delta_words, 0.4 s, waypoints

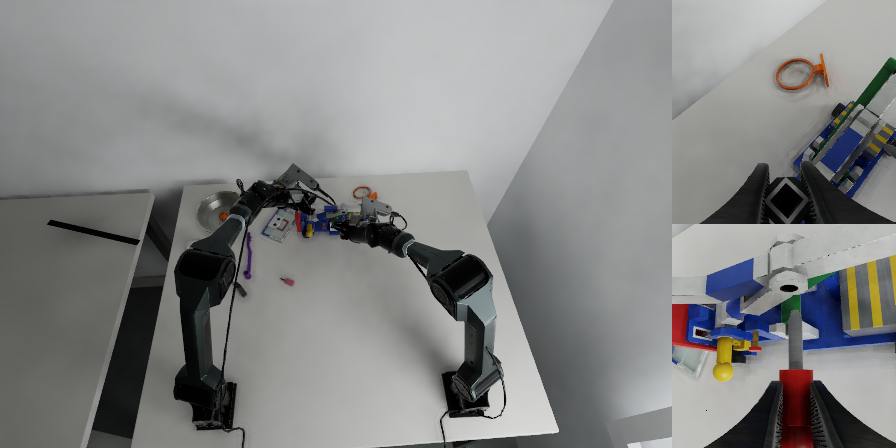R 21 933 616, -42 74 52, 87 49 0, 18. L -84 877 698, 54 64 55, 71 0 -70, 20. Camera 1029, 0 82 57, 100 1 0

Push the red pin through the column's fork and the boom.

R right 1 up 10 away 3 tipnear 1 ccw 1 tipleft 1 close 18 L close 20
